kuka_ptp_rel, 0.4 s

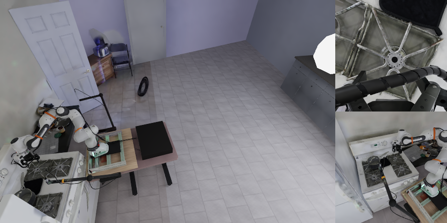R joints -64 57 85 -115 -52 114 -64, 564 115 101, -4 17 -99, 96 27 1, 89. Camera -526 1364 1767, -19 -69 -70, -96 26 0

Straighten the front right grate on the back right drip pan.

PTP_REL {A1 -14.96, A2 -1.42, A3 13.22, A4 -4.45, A5 5.14, A6 -7.37, A7 -3.05}
